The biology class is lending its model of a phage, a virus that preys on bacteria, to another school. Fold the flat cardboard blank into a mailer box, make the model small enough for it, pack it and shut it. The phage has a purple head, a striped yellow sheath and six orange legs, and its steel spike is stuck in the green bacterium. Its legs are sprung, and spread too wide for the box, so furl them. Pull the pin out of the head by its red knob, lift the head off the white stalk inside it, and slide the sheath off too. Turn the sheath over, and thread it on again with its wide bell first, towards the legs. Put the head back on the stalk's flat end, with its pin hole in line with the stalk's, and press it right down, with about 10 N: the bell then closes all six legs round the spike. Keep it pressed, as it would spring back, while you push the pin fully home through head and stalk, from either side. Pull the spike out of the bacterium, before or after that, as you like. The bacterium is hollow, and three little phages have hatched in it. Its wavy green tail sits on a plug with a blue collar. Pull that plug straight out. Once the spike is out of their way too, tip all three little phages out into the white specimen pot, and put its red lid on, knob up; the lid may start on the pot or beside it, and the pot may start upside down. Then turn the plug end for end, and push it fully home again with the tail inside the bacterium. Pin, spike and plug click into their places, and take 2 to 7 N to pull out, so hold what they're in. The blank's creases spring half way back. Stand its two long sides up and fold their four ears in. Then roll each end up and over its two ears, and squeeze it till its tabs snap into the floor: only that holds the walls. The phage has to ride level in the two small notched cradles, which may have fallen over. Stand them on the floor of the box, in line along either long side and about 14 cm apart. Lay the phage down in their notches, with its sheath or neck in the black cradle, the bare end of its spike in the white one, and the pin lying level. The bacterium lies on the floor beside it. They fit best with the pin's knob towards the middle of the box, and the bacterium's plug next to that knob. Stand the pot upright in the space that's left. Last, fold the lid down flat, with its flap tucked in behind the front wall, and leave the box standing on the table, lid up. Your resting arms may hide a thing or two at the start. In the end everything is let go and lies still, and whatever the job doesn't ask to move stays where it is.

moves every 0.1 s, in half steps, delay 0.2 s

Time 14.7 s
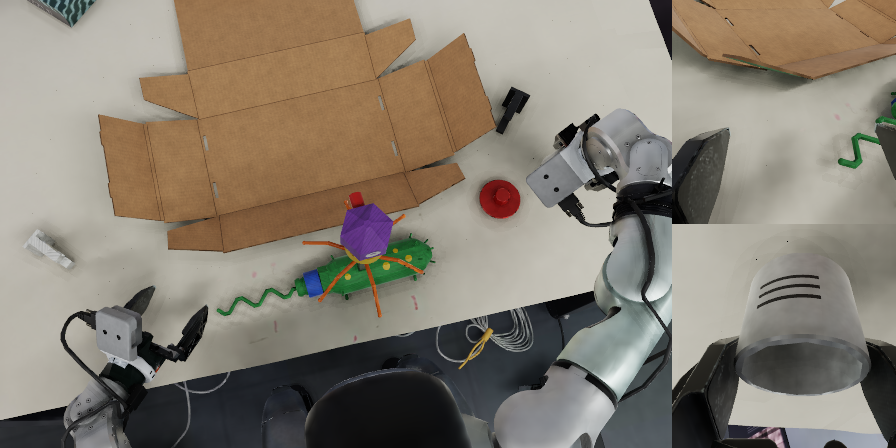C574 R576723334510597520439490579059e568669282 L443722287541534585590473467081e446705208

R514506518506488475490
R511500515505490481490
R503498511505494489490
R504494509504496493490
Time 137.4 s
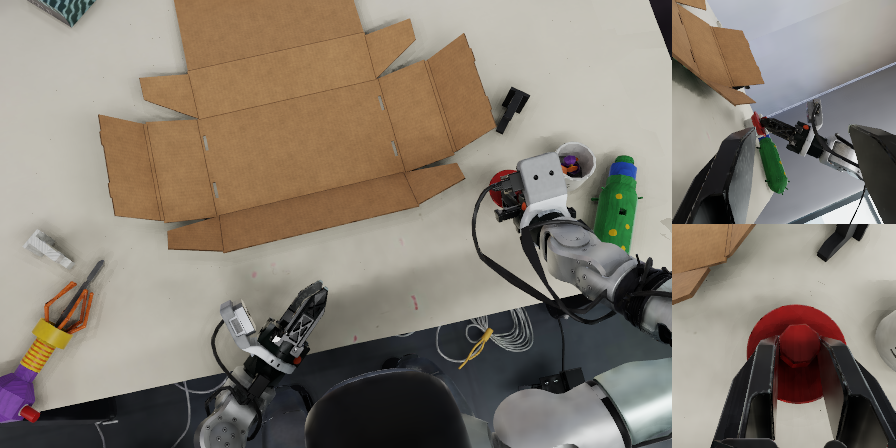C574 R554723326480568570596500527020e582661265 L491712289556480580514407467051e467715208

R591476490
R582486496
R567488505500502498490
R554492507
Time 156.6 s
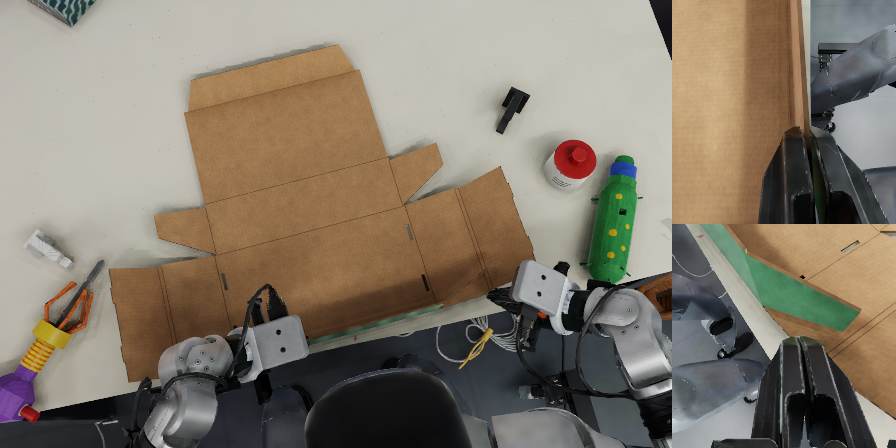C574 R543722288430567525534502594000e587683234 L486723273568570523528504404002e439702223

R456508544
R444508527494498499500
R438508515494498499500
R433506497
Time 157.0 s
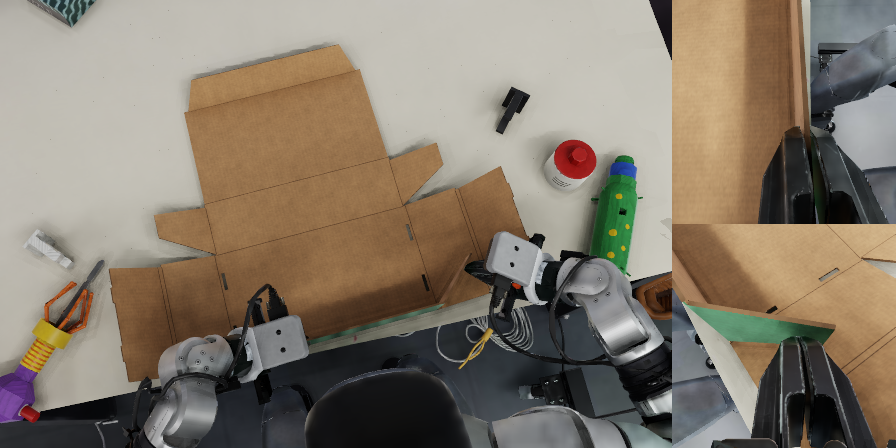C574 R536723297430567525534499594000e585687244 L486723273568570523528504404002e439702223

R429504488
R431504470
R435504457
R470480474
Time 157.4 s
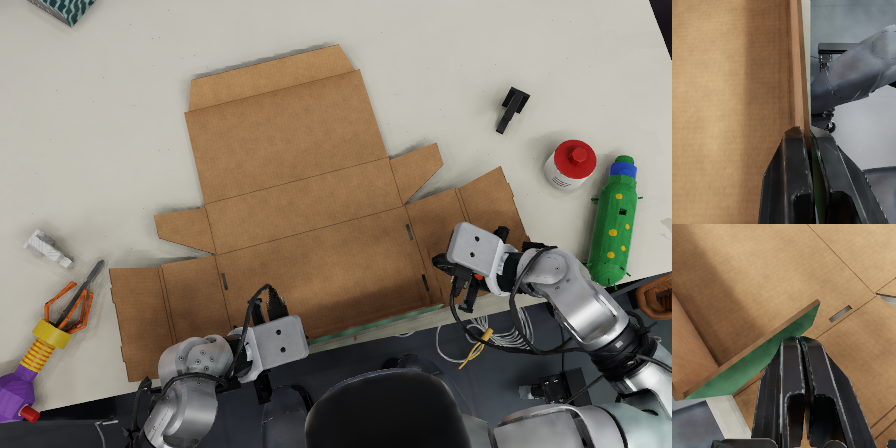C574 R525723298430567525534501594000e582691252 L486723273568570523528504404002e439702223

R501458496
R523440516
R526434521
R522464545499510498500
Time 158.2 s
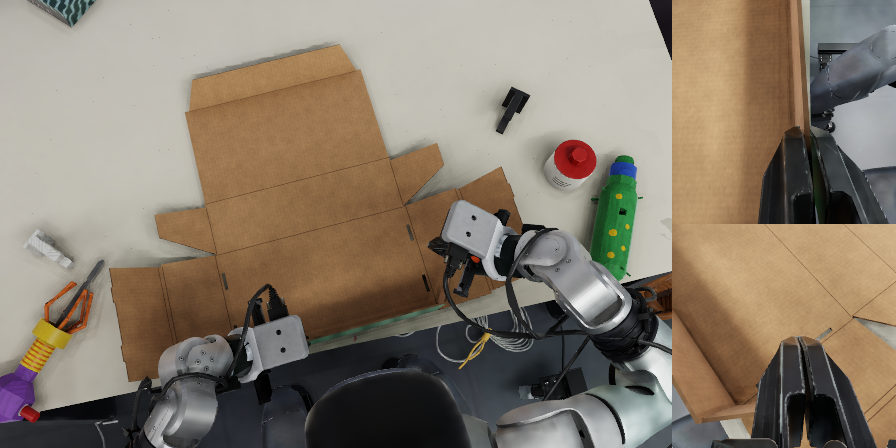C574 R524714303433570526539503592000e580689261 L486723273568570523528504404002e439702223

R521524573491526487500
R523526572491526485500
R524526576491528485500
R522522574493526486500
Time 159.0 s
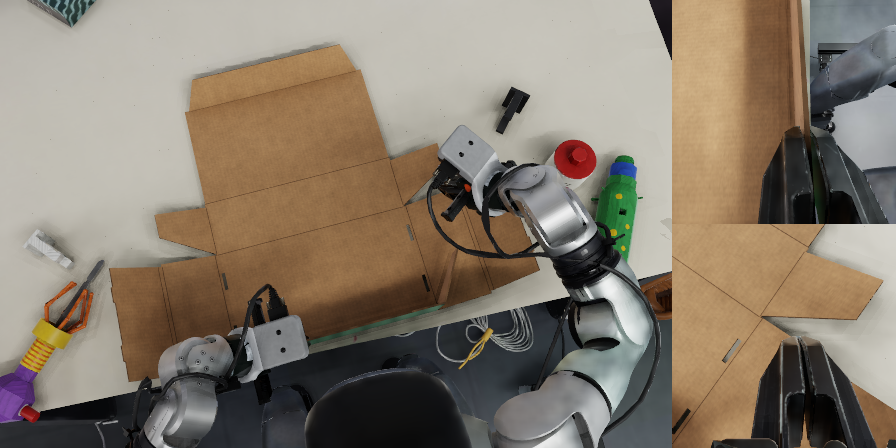C574 R529722326451581533565509576000e569687276 L486723273568570523528504404002e439702223

R525520579494526484500
R524516576496524484500
R519534546497514487500
R516548525501506490500
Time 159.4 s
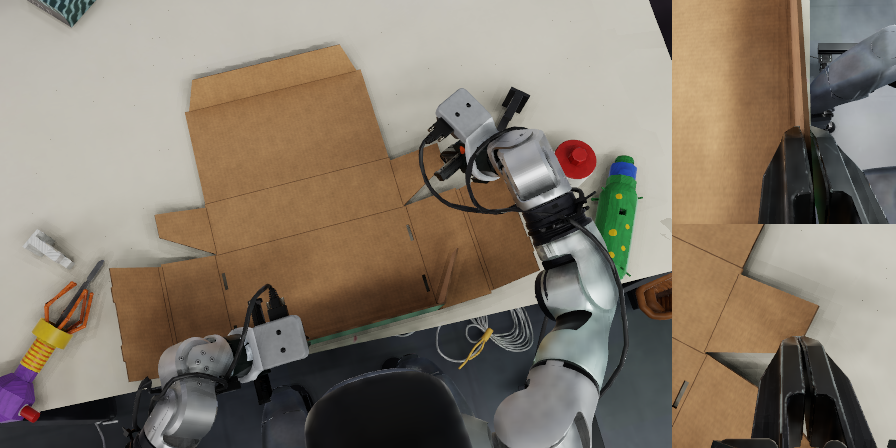C574 R531726339461586534576509565000e560683284 L486723273568570523528504404002e439702223

R484524504505496495500
R462490496511488499500
R447458489516476504500
R438440482516466508500
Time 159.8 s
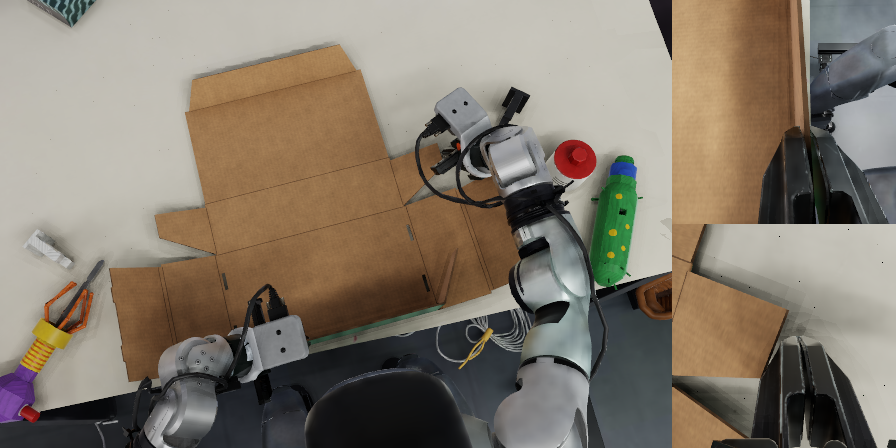C574 R533735341466588533579507561000e554684286 L486723273568570523528504404002e439702223

R425438477517460513500
R428444475518460511500
R433454479516466508500
R438462484515472508500
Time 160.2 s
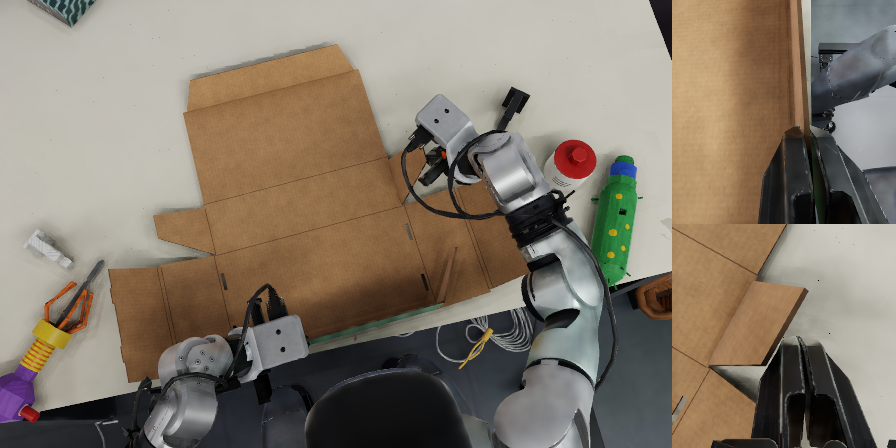C574 R524729337457584533568505573000e558686284 L486723273568570523528504404002e439702223

R447470489511478505500
R463478493509484504500
R466484495507486504500
R465486499507488504500
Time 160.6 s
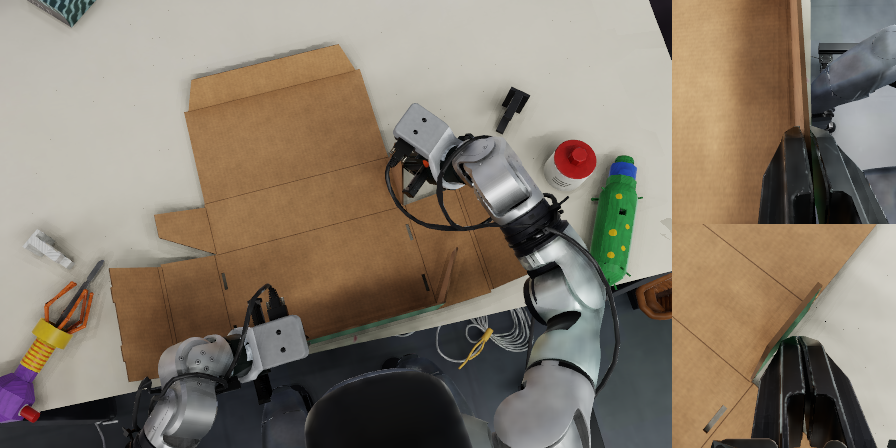C574 R517725334450581531557504582000e558686283 L486723273568570523528504404002e439702223

R467488500507490504500
R471488501508490502500
R472488503510492502500
R470488503510490501500
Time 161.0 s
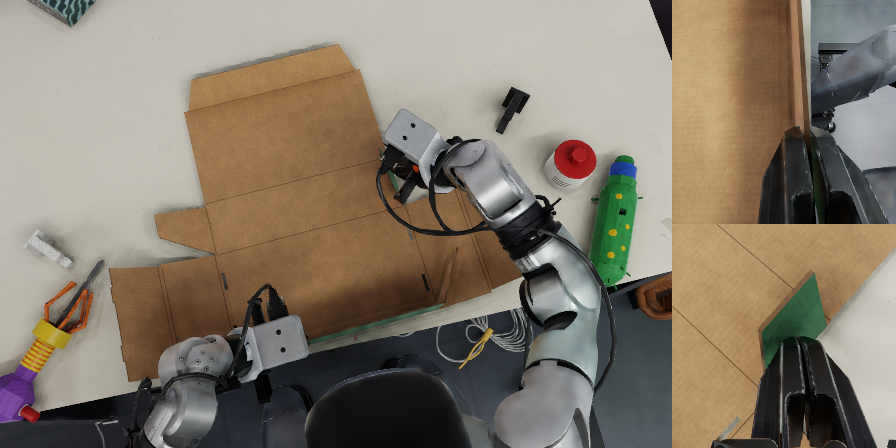C574 R513726332447580529553504584000e557687283 L486723273568570523528504404002e439702223

R471488501508490502500
R477486502508492500500
R482484506508494500500
R488484507508496500500
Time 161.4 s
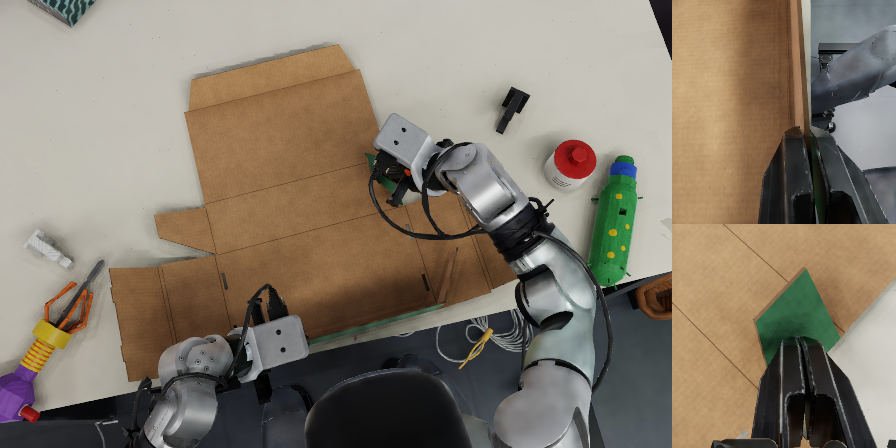C574 R510727331445579528551504586000e556688283 L486723273568570523528504404002e439702223

R488484507508496500500
R488484507508496500500
R490484508506496500500
R492486506506496500500
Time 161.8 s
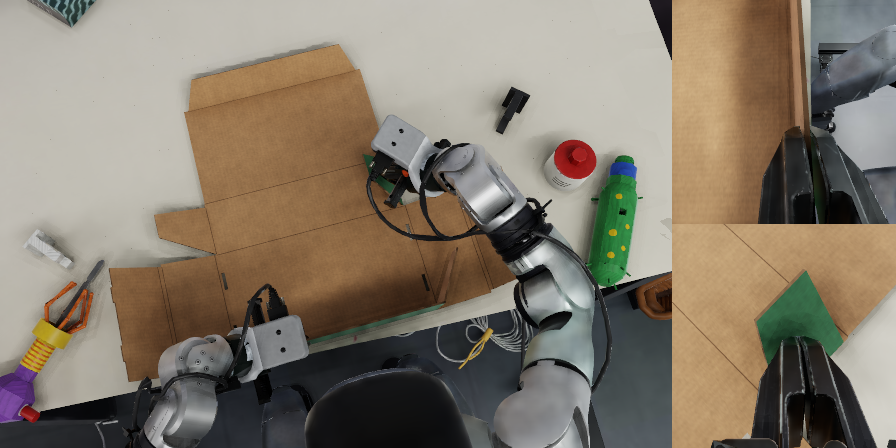C574 R509726331445579528550504586000e556688283 L486723273568570523528504404002e439702223

R495490505
R498496501
hold
hold
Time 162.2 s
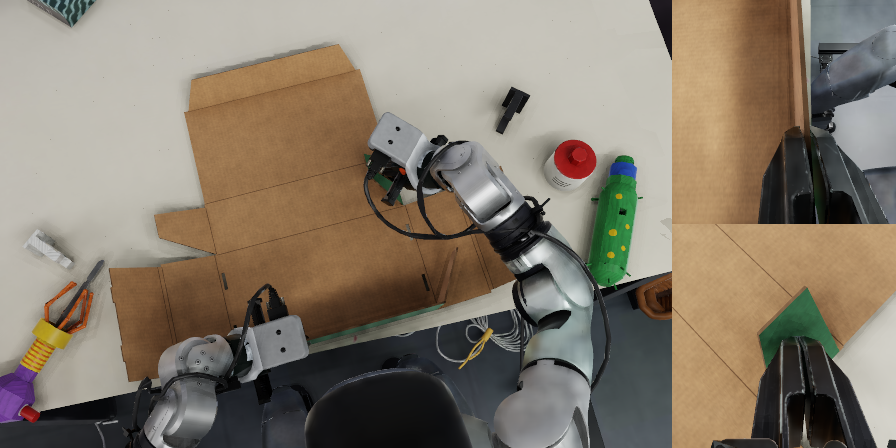C574 R508725332445578530549501587000e556688284 L486723273568570523528504404002e439702223

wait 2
R510468502498502500500
R517438504498506500500
R526420504496508499500
R525418500494508500500
R527452499485494500540
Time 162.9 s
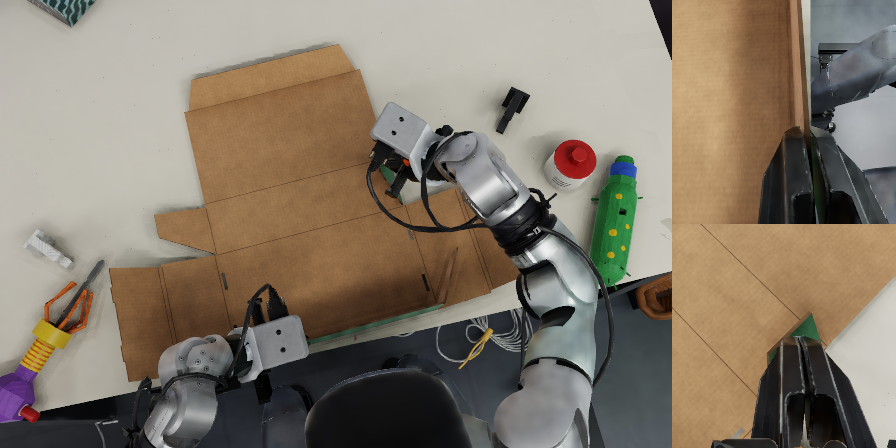C574 R510718333446578531550499587000e556684285 L486723273568570523528504404002e439702223

R530486495477480500540
R538514497475472502540
R544522499476470504540
R547522502485470511534
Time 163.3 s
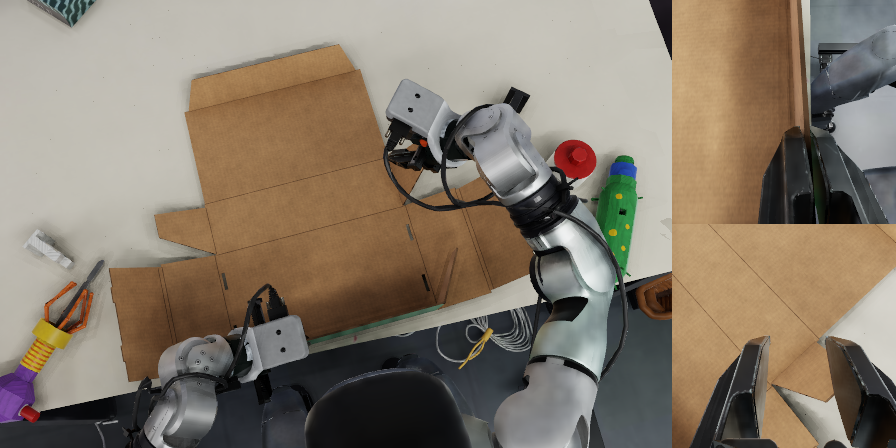C574 R513709333443579521543507590038e557676287 L486723273568570523528504404002e439702223

R548522504490472516519
R531516502495480513505
R528514503499488518500
R526514503504494524500
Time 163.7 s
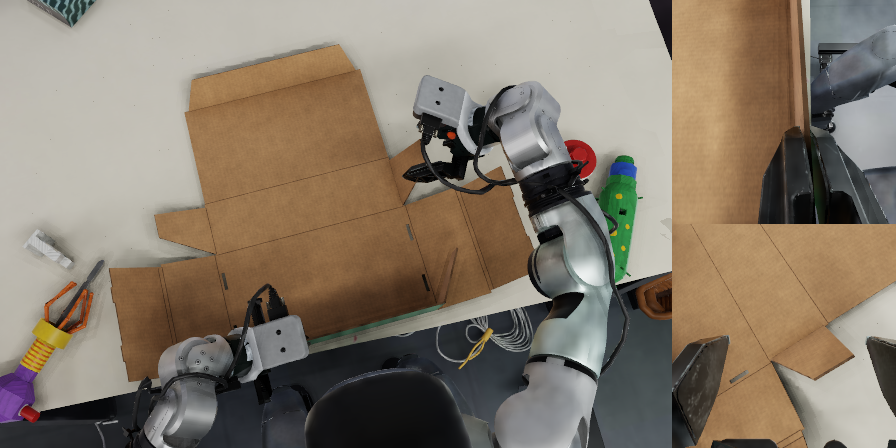C574 R519712333435576502525518595078e556674288 L486723273568570523528504404002e439702223

R520514503504496524500
R514512503504500526500
R510512502505504528500
R511508505507508529500e503516497
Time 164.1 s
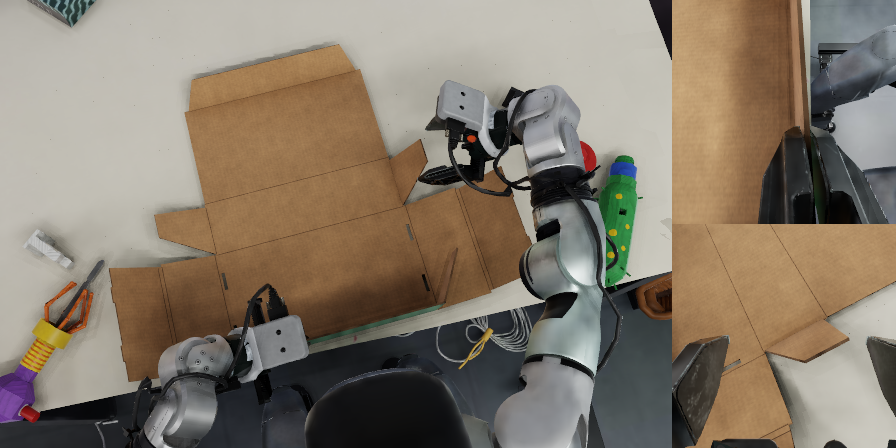C574 R523715333427568500517519597078e554676288 L486723273568570523528504404002e439702223

R505508503505514528500
R499510506503520528500
R495506505502518523500
R496494507502512515500
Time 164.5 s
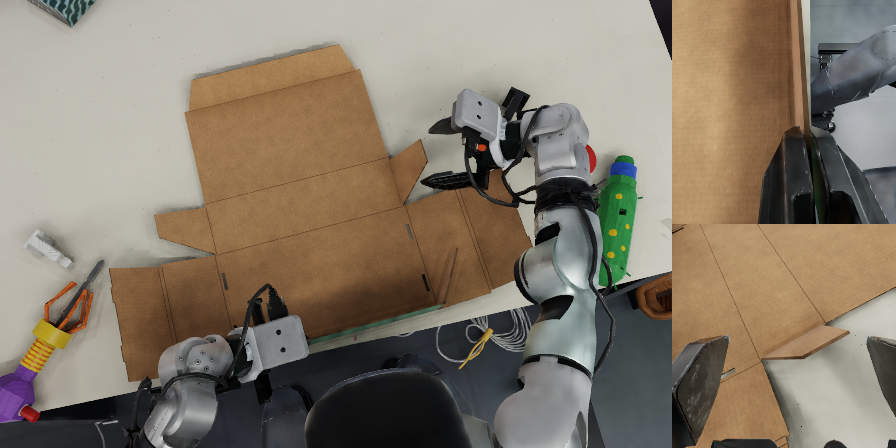C574 R524718333417556505519519596078e554679287 L486723273568570523528504404002e439702223

R497490505502506509500
R505496503
R506498501
R507498504
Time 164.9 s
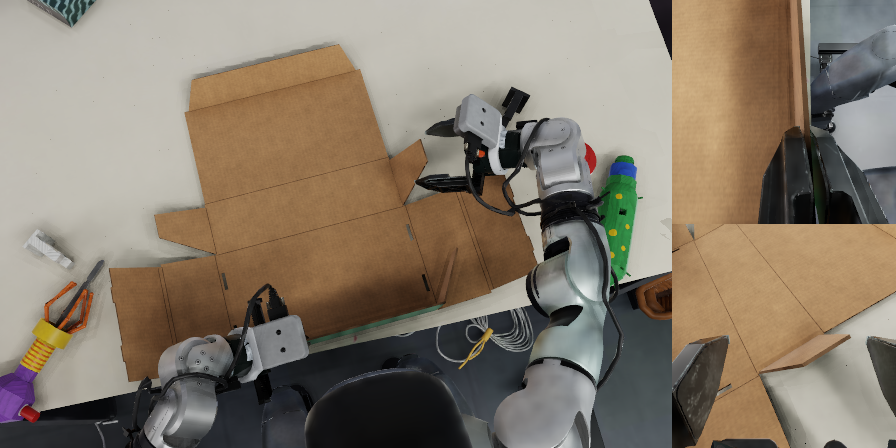C574 R522718333414550510522519596078e558683285 L486723273568570523528504404002e439702223

R506500501
R506502501
hold
hold
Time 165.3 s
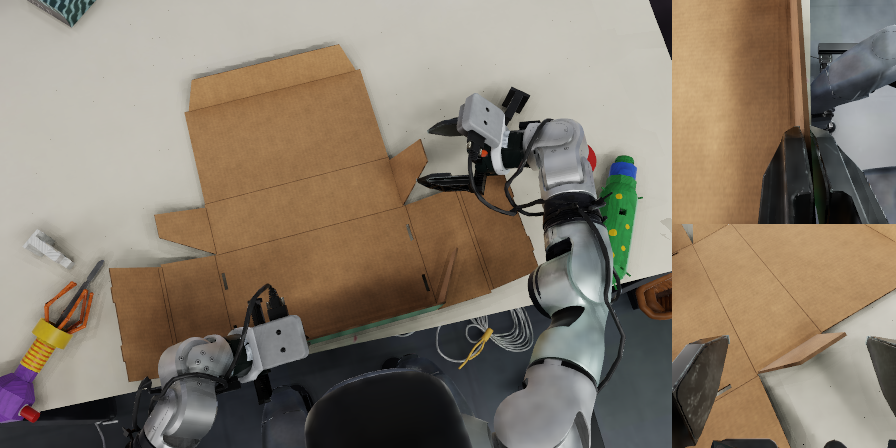C574 R523717334413549511523520595078e558683284 L486723273568570523528504404002e439702223

hold
R496498499
R470516503500500498500
R447532507
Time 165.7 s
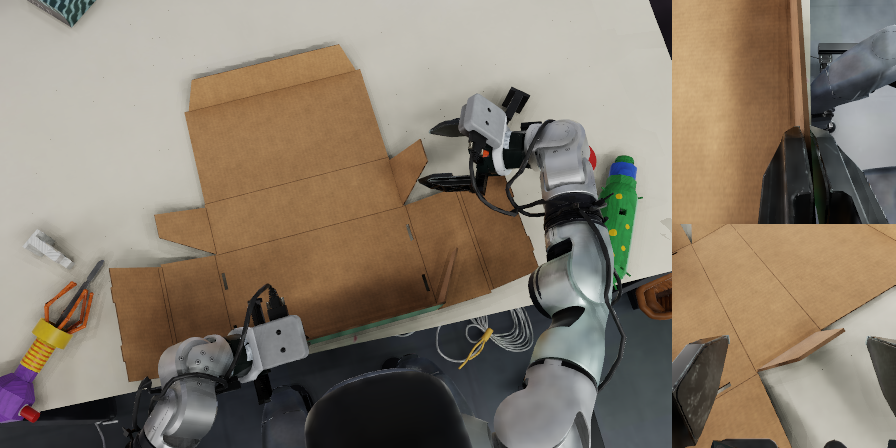C574 R524718334414549511524520595078e558683284 L486723273568570523528504404002e439702223

R449534508499504498500
R458538510500506494500
R456538510500504494500
R467534492e475512500
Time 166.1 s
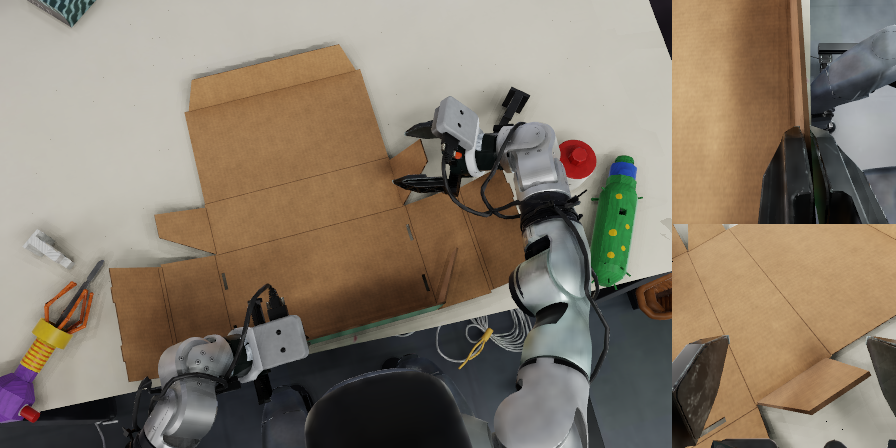C574 R515721335413548512524520595078e553685285 L486723273568570523528504404002e439702223

R504522483
R522488470504492501494e567518474
R510450468506480510494e553494485
R513442458502476517491
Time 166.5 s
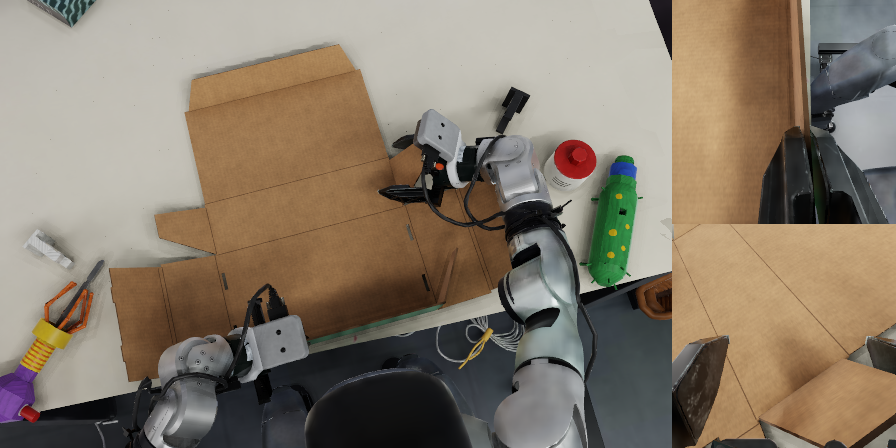C574 R512727333414550512525521594077e553688284 L486723273568570522527504404002e439702223

R512452445499474518494
R520458439498474518494 L497500503
R519462435498474518500 L497500505
R520472431498474518493 L497500505
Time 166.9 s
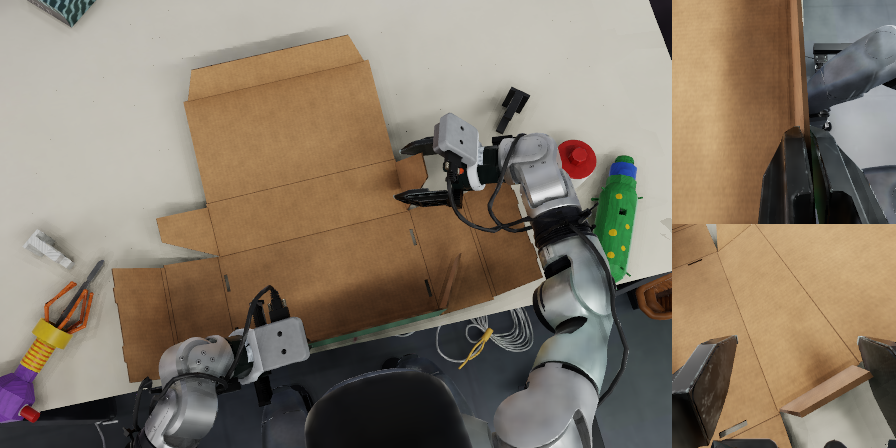C574 R515718326410543503512519597068e562688281 L487723272568570521526503404002e439702223

R522480429498472516494 L497500503
R524492430508470518494 L497500503
R527504433514472518500 L497500503
R522506456514480512500
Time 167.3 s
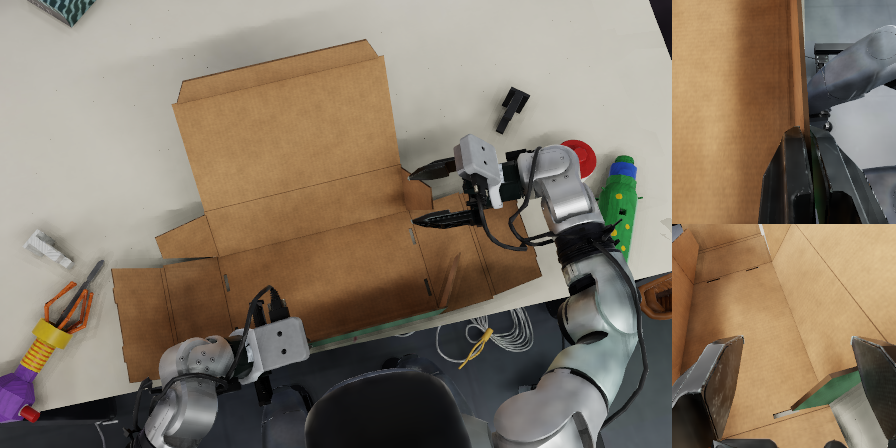C574 R518713315406533488494520598060e568688276 L487723272568570521527503404002e439702223

R518512463514484510500
R518514470516486510500
R519518468514486510500e506502491
R515516473512488509500e508490500
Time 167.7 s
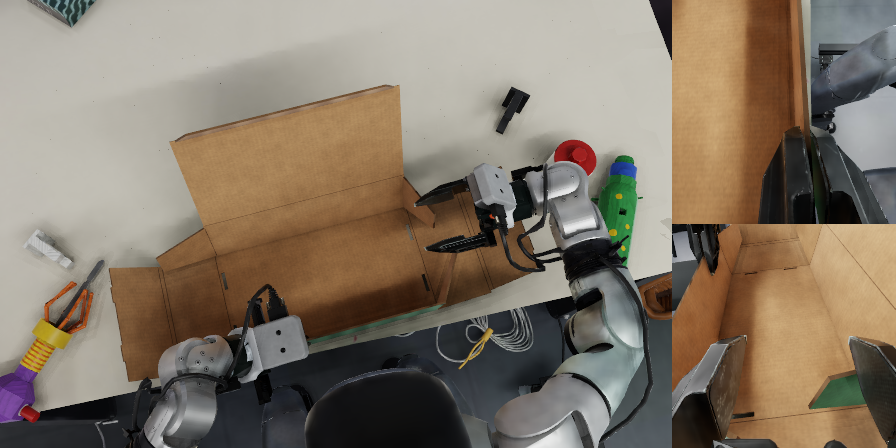C574 R521714307406527478480510597058e570691273 L486723273568570523528505404002e439702223

R513514481505492503500
R503514488
R496512493
R493514494498502500500
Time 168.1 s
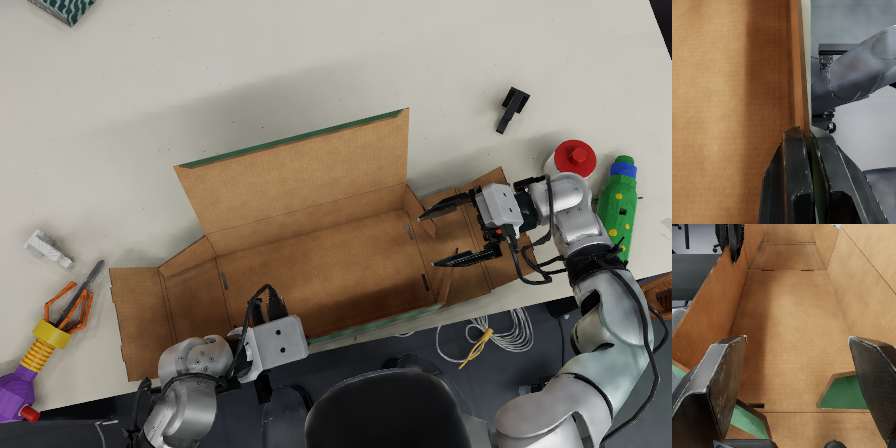C574 R523716303407523473473502596058e571690272 L486723273568570523528505404002e439702223

R490514491
R490516491
R490518489499500498500
R496516493
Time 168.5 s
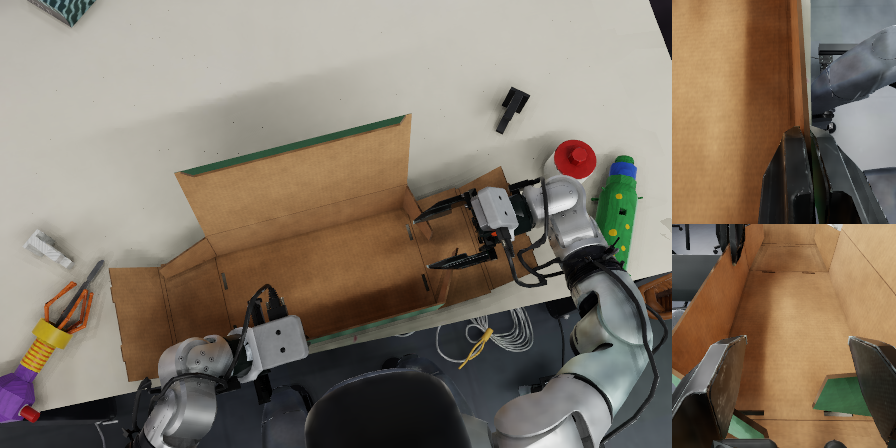C574 R521716303406522473472500596058e571690272 L486723273568570523528505404002e439702223

R501516494e504496501
R503516495497502495500e504494501
R505514497497504497500
R507512498495504497500
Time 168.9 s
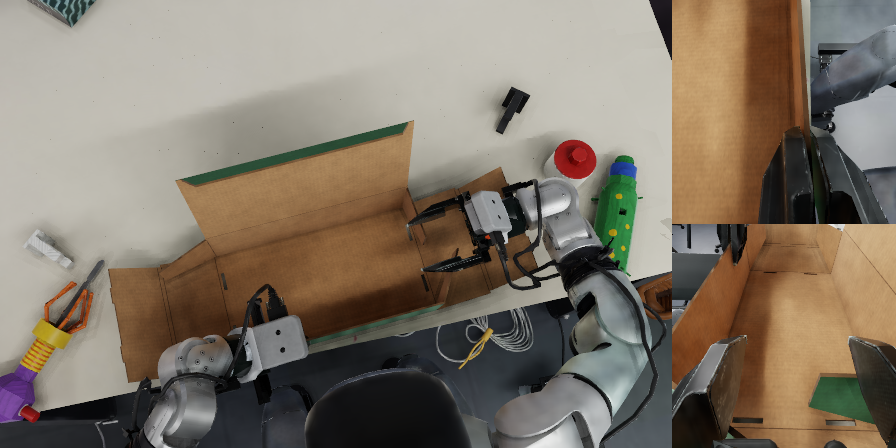C574 R519717302407522472471499596058e571691272 L486723273568570523528504404002e439702223

R507510498495502497500
R506510500497502495500
R506510500
R504508499
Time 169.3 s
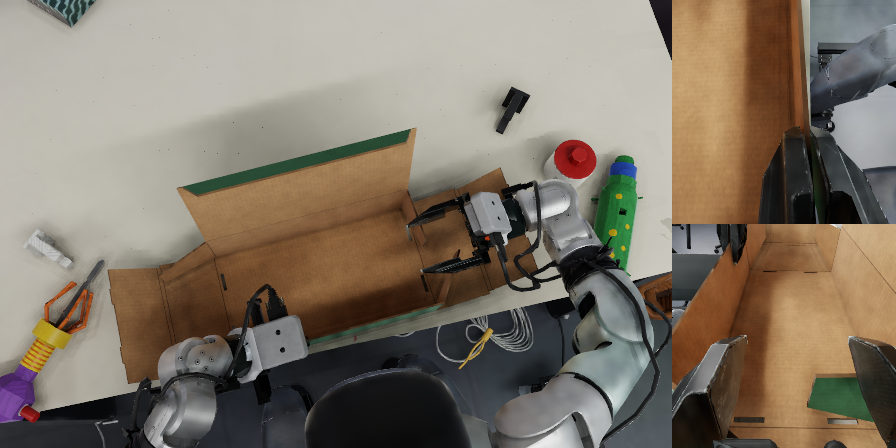C574 R519717301407522472471500596058e571690273 L486723273568570523528504404002e439702223

R504506499
R502506499
R502504499
R502504499
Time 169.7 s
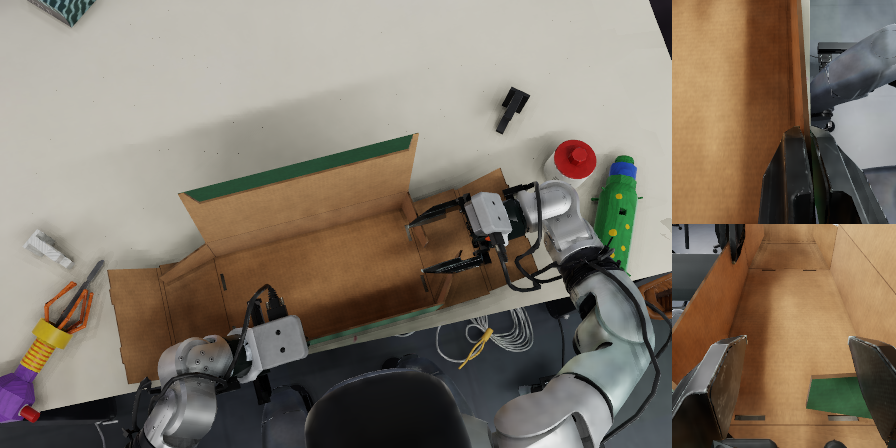C574 R520718302406523473472500596058e571690272 L486723273568570523528504404002e439702223

R502504499 L500498500499500498534
R502504499 L502498500499500498534
R502504499 L500500500498498500524
R502504499 L500502500498498500506
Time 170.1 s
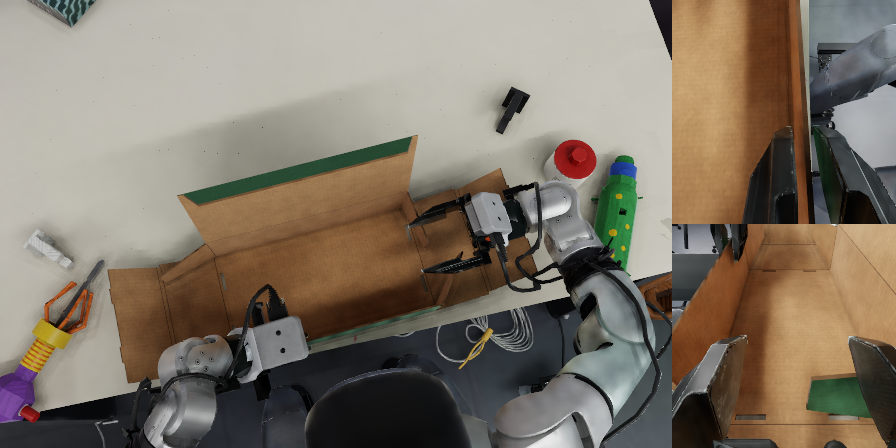C574 R520718302406523473473501596058e571690272 L486723273568570522527504404021e439702223

R502504499
R502504499
R502504499
R502504499
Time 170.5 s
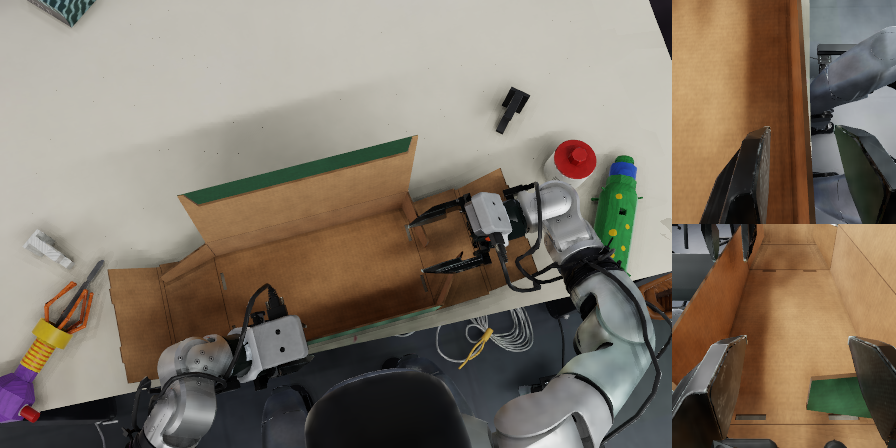C574 R520718302406523473473501596058e571690272 L486723273568570522528504404035e439702223

R502504499
R502504499 L487476495
R502504499 L475452492
R502504499 L465430491
R502504499 L465426491
R502504499 L452452486499488496500e478464465
R502504499 L442480483497474489500e491474430
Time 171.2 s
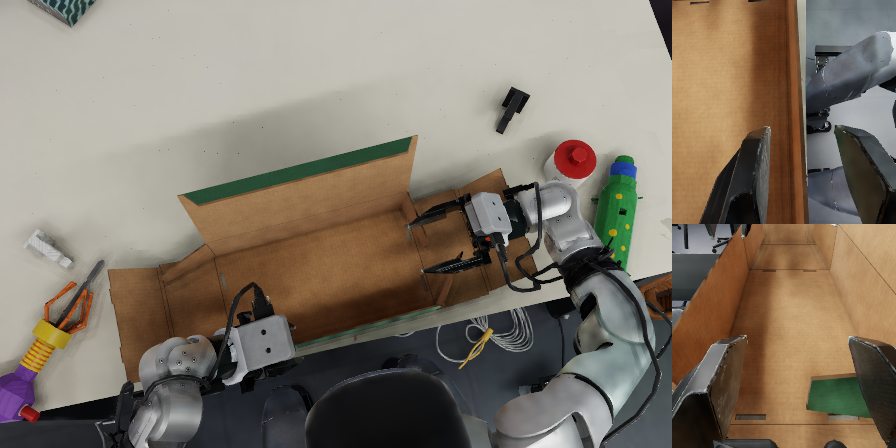C574 R520718302406523473473501596058e571690272 L482715272568569522528503404035e437699222

R502504499 L433494481497464487500
R502504499 L430490490503460488500
R502504499 L424490491505460495464
R502504499 L423494487505460497464e520480429
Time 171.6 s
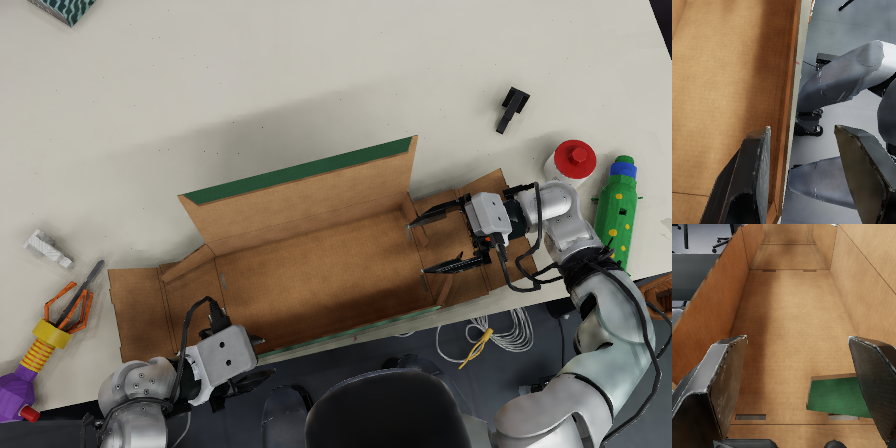C574 R520718302406523473473501596058e571690272 L473712267569566529542496409035e436695212

R502504499 L417498485503458503479e520472431
R502504499 L420498484505458505500
R502504499 L419494488508460510500
R502504499 L418498481505460514500
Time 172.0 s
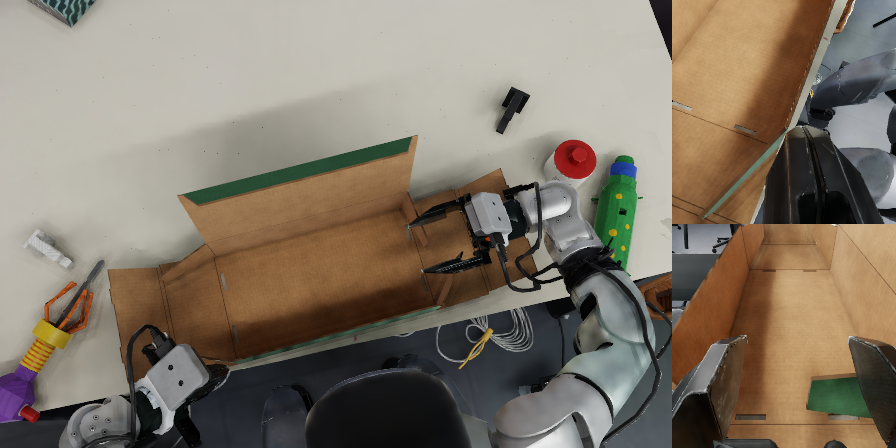C574 R520718302406523473473501596058e571690272 L460713263561565545563494423000e440692200

R502504499 L441520489503474513500e519484468
R502504499 L468540494502486509500e514490477
R502504499 L487552501
R502504499 L495554505
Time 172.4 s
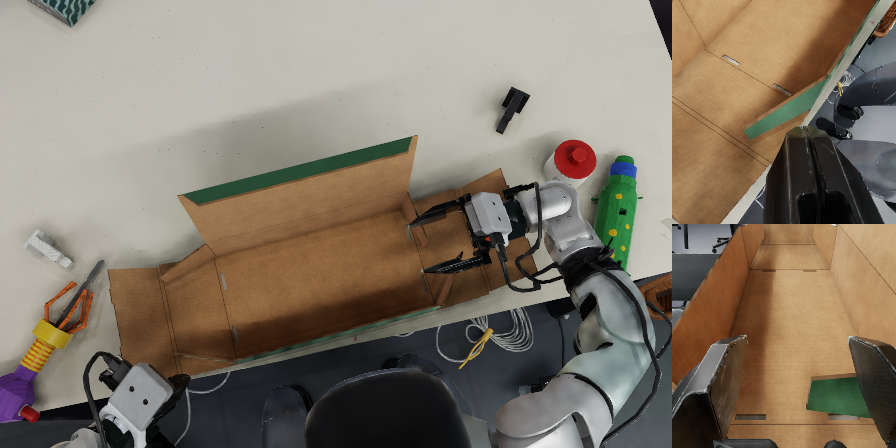C574 R520718302406523473473501596058e571690272 L449714261549566557577499436000e445692193

R502504499 L493538527
R502504499 L493520550
R502504499 L503508563
R502504499 L509510560494498500500
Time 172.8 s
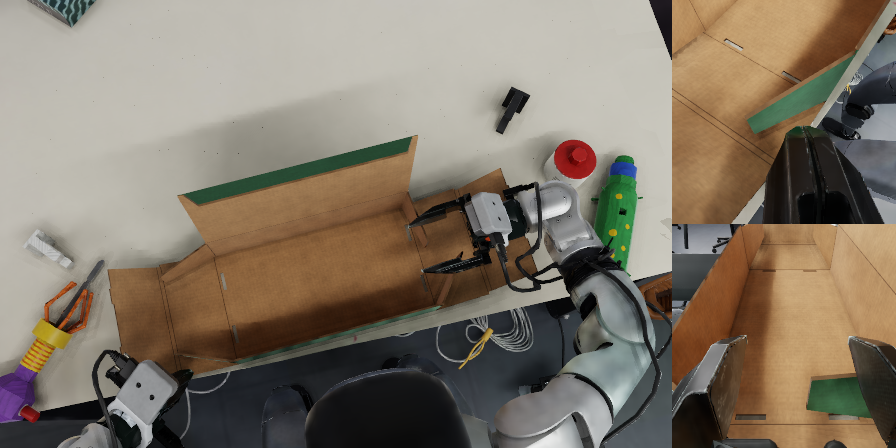C574 R520718302406523473473501596058e571690272 L449721264548565559577501437000e445693195

R502504499 L525508554494498500500
R502504499 L540508547494498500500
R502504499 L556506533
R502504499 L564506525
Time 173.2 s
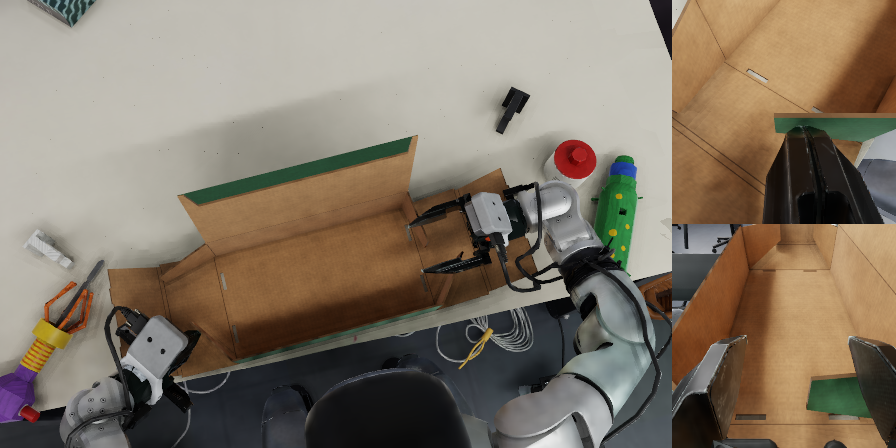C574 R520718302406523473473501596058e571690272 L451722276547566559578501437000e439696205

L570506508
L573504496
L522464493
L472422497
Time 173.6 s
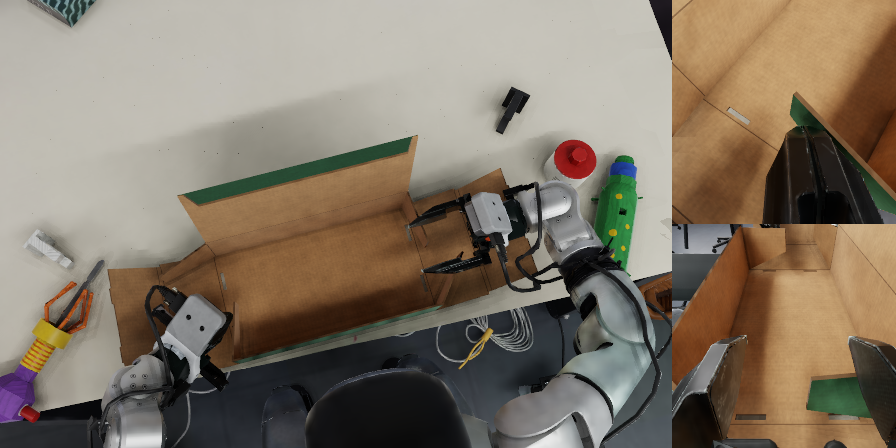C574 R520718302406523473473501596058e571690272 L462722281546567559578501438000e438698212

L441432522494502507500
L438464542489502510500
L438494557483502510500e465436557
L458504537486502507500
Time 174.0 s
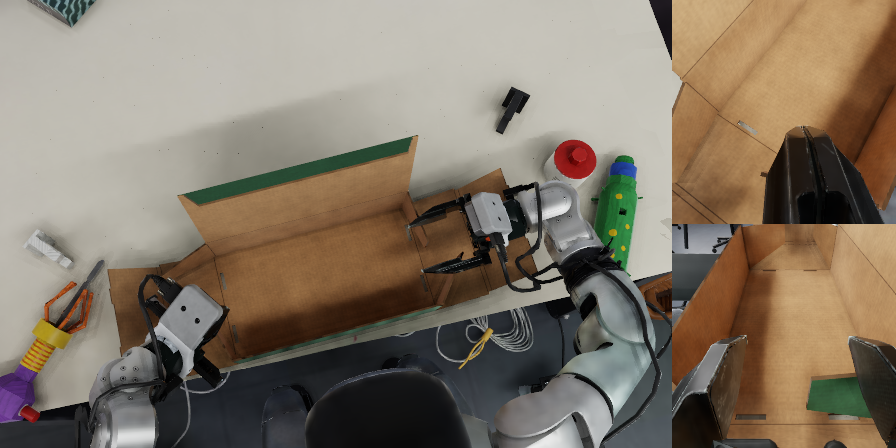C574 R520718302406523473473501596058e571690272 L459712283546569556577502436000e434694218

L458510537486502507500
L454506544485504511500
L437504560485502517500
L448510541486500513500
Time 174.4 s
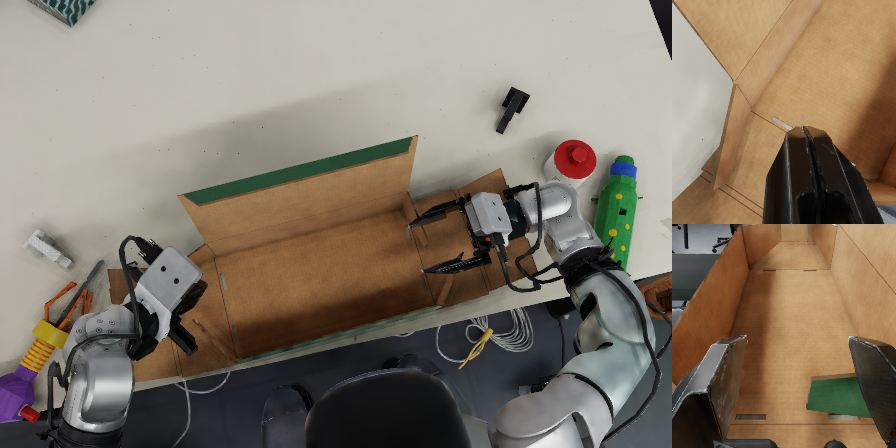C574 R520718302406523473473501596058e571690272 L452712291544575549574500433000e430686227

L445512538486500513500
L443508547486502515500
L433504561485502519500
L446510540486500515500
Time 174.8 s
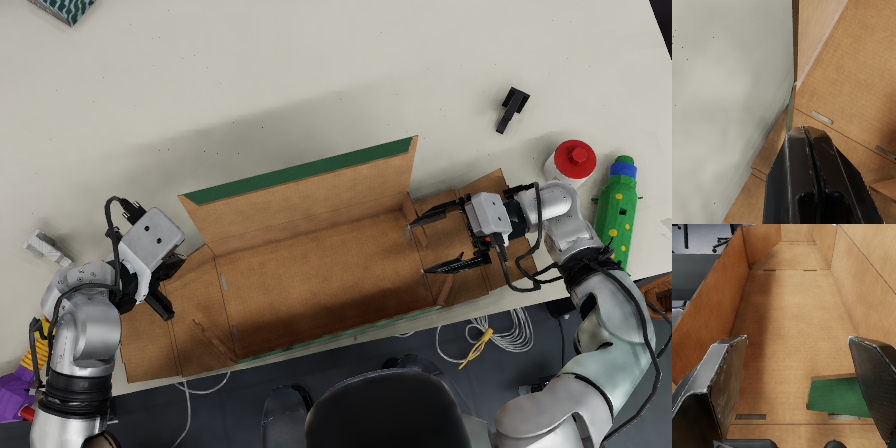C574 R520718302406523473473501596058e571690272 L445712299541581541572499431000e430681237

L462528513491498510500
L479540501497498505500
L491544504
L490542506505498503500
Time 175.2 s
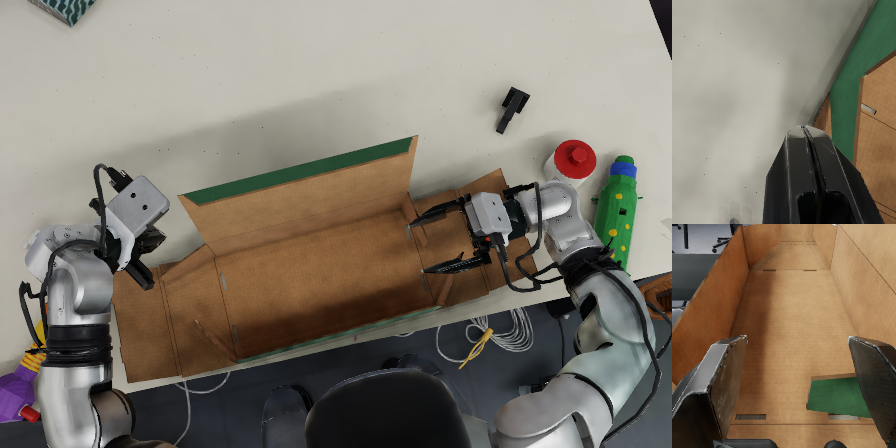C574 R520718302406523473473501596058e571690272 L438716305536587534572498430000e433679246

L500524477508500500500
L506502452511502497500
L532482446517506492500e475490421
L548470457519506490500e481486427
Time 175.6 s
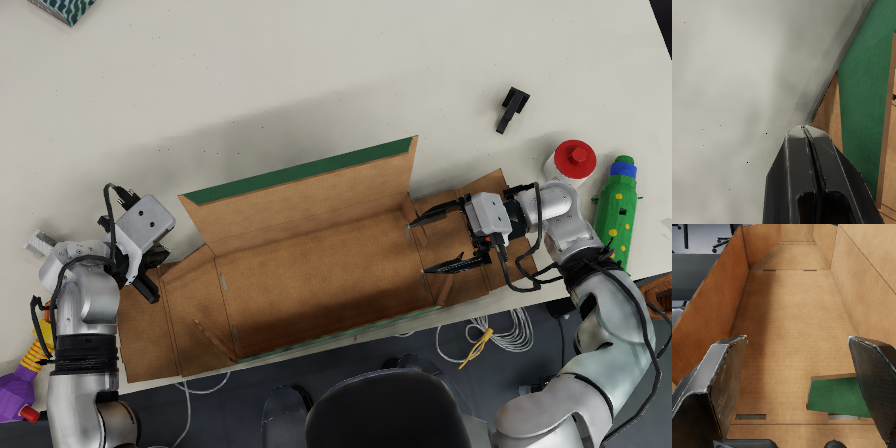C574 R520718302406523473473501596058e571690272 L437726301535588533572497431000e433683242

L568470470519506488500
L576476478518506488500
L571474497519504490500
L560476509517504492500
